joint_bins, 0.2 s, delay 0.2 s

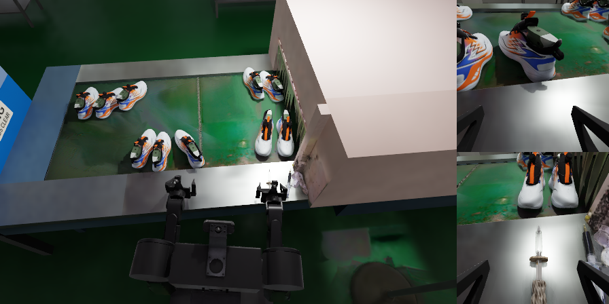R joints 2 5 -1 -113 -6 0 44, 440 -213 83, 92 4 -39, 3 -100 -2, 99. L joints -2 -4 1 112 6 0 -42, 440 219 81, 93 -2 -38, -2 -100 1, 99. Camera -133 -44 1274, 54 4 -84, 7 -100 0

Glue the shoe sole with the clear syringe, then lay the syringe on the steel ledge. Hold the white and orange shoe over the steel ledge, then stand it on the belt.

128 127 128 127 129 127 134 114 151 141 125 124 110 142 99 219
